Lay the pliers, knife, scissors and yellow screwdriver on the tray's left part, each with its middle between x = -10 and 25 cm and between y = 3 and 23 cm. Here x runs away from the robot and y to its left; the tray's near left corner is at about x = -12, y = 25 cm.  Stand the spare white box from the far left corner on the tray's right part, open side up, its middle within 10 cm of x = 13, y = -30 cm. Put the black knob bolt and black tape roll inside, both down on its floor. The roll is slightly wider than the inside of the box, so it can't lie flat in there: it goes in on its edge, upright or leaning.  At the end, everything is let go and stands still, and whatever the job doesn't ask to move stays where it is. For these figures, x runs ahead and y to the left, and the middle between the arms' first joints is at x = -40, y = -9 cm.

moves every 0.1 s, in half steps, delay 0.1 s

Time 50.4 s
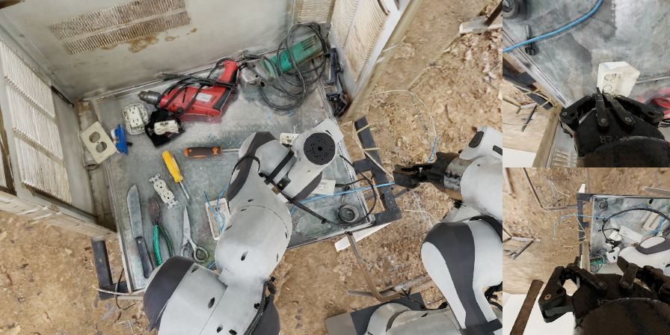C575 R587721311486589543405500469088e614674164 L537803344498595531400496507004e489683237

L502546501
L503538503
L500514502500500500523
L500502502500500500523
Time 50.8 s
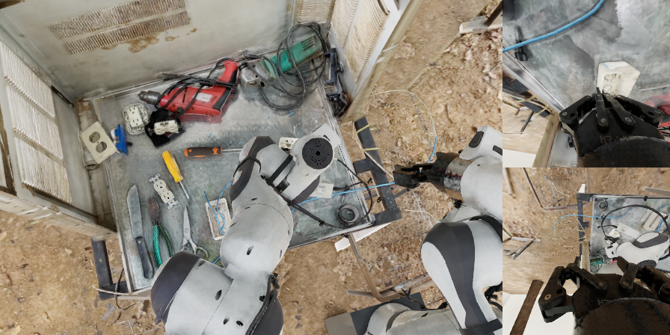C575 R587721311486589543405500469088e614674164 L537811344498595531400496507005e490686239

L500498502500500500521
L500500500500500500512
hold
hold
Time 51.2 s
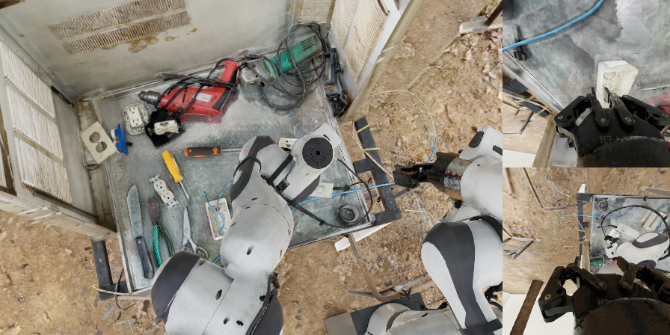C575 R587721311486589543405500469088e614674164 L537810344498595531400496506026e490686239

hold
L500482500
L500462500
L498424499
L497404495496500499500
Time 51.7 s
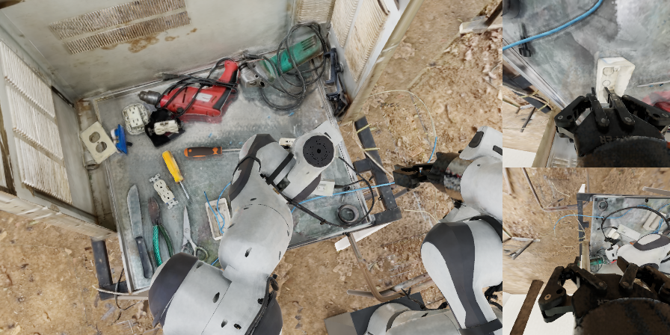C575 R587721311486589543405500469088e614674164 L537803345498595531400496506026e488682236

R496520501498502499500 L481388488494500500512
R490540502496504499500 L466388480493500498512
R481578505491508498490 L436408467493500498518
R477598506489512499490 L416428453493500498509
